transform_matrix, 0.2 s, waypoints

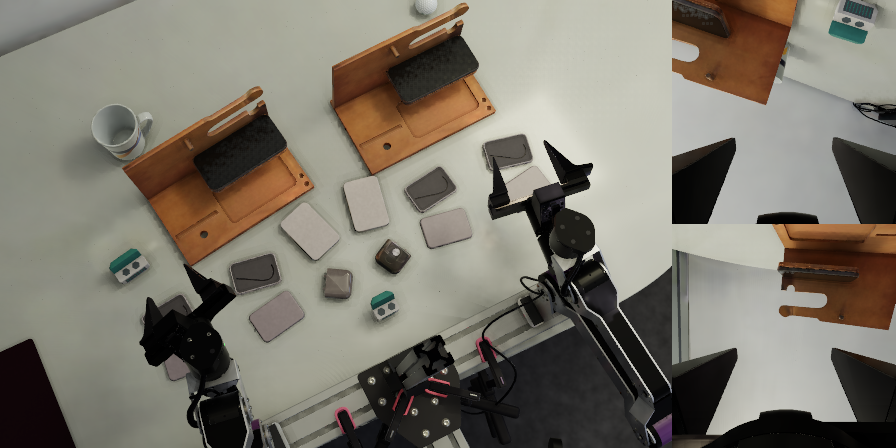R 234 -322 187, 98 -17 -14, 16 98 -11, 89. L 277 287 230, 93 10 -37, -21 93 -30, 77. Camera -22 148 1407, 23 -11 -97, -44 -90 0
right matrix: -0.153 0.158 0.976 0.234 -0.082 0.982 -0.172 -0.322 -0.985 -0.106 -0.137 0.187; gripper: 0.089
left matrix: -0.313 -0.214 0.925 0.277 -0.355 0.930 0.096 0.287 -0.881 -0.298 -0.367 0.230; gripper: 0.077

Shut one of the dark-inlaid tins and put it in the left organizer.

left matrix: -0.419 -0.442 0.793 0.290 -0.555 0.816 0.162 0.302 -0.719 -0.372 -0.587 0.230
